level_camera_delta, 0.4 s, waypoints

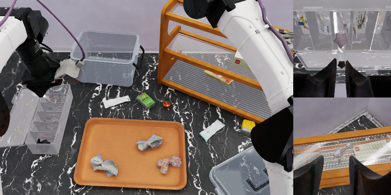R 201 370 623, 59 27 76, 78 7 -62, 37. L -305 608 541, 14 99 -1, -3 0 -100, 11. Camera 734, 0 76 65, 100 0 0

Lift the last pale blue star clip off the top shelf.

R509516511497506497499 L500500500500500500497
